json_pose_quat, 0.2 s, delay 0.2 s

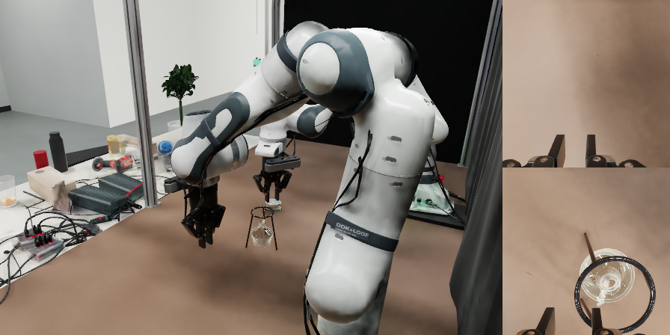R 410 9 173, 0 0 -100, 63 77 0, 32. L 426 383 196, 0 0 -100, -23 -97 0, 21. Camera -123 1115 757, 45 -82 -36, -87 -49 0
{"right": {"position": [0.410, 0.009, 0.173], "rotation": [0.000, -0.336, -0.942, -0.001], "gripper": 0.032}, "left": {"position": [0.426, 0.383, 0.196], "rotation": [0.002, 0.993, -0.116, 0.000], "gripper": 0.021}}

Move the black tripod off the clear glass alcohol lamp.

{"right": {"position": [0.406, 0.013, 0.156], "rotation": [0.000, -0.336, -0.942, 0.000]}, "left": {"gripper": 0.020}}
